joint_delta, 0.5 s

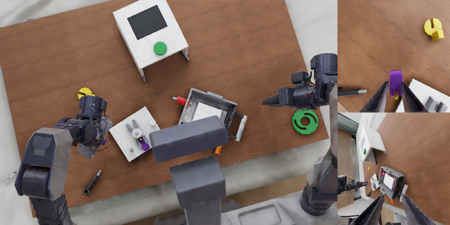R joints -20 84 -41 23 51 -2, 253 -288 190, 18 66 -73, -21 -70 -68, 33. L joints -24 107 -60 19 10 -66, 301 208 83, 0 0 -100, 69 -72 0, 22. Camera 136 39 1342, 15 -4 -99, -28 -96 0

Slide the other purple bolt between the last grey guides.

R500500500500500500501 L439579305628524567478
